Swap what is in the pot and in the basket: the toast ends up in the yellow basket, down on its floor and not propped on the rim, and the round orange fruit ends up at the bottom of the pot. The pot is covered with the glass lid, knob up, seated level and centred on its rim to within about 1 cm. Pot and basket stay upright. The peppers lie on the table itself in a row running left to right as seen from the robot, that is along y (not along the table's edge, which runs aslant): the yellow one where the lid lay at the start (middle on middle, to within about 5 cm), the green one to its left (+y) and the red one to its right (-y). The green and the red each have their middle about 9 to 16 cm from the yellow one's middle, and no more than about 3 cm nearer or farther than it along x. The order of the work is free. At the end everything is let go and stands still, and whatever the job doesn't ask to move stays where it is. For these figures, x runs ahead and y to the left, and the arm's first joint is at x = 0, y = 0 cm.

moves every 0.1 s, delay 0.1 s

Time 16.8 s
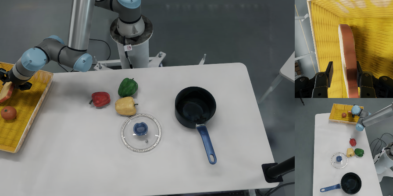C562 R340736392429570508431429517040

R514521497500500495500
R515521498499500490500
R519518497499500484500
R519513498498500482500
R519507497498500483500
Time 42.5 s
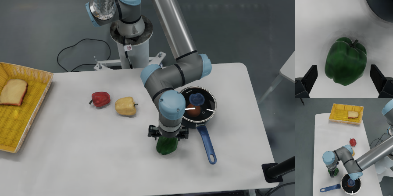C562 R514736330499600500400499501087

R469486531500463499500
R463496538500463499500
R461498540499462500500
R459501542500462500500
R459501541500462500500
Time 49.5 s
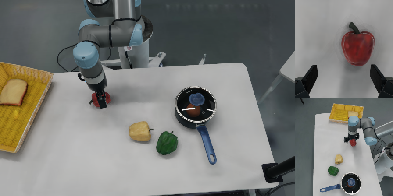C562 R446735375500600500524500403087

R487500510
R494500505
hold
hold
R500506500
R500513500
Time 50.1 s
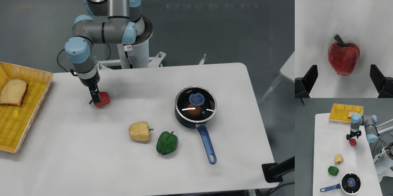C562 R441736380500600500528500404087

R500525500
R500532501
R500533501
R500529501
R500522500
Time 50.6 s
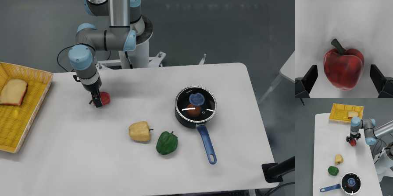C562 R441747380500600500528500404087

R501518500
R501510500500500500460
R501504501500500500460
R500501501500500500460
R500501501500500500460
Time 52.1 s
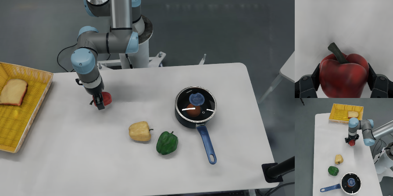C562 R444745375500600500528500404071

hold
hold
R506500492
R512499484
R526501464
R536502451
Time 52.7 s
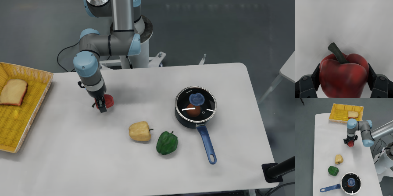C562 R447744371500600500528500404071

R535511452
R526518465
R512521484
R506518492
R500510500500500500517
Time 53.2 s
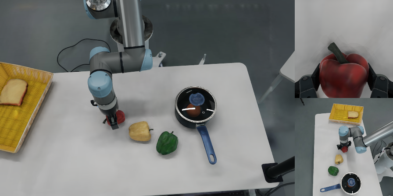C562 R459750355500600500528500404071

R500505500500500500517
R500500501500500500517
R500500500500500500513
hold
hold
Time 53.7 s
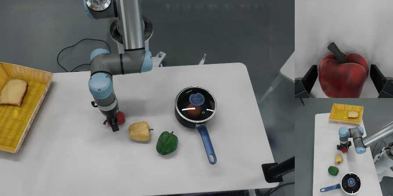C562 R459752356500600501528500404087

hold
R500492500
R500485500
R500465500
R500450499
R500439499
R500439500
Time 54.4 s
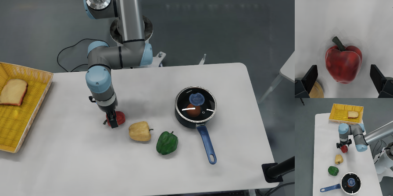C562 R459739355500600501528501404087

R500454500
R500468500
R499487500
R499494500
hold
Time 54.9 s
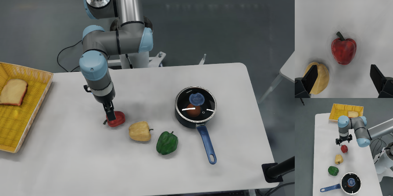C562 R459723355500600501528500404087

hold
hold
hold
hold
hold
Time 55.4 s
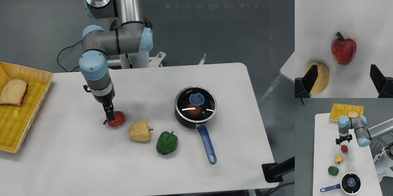C562 R459723355500600500528500404087

hold
hold
hold
hold
hold
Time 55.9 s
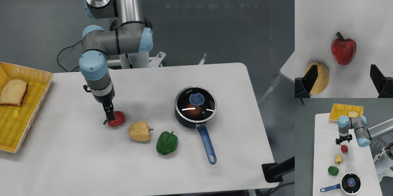C562 R459723355500600500528500404087

hold
hold
hold
hold
hold
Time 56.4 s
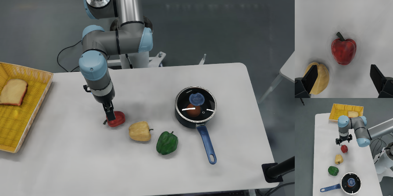C562 R459723355500600500528500404087

done
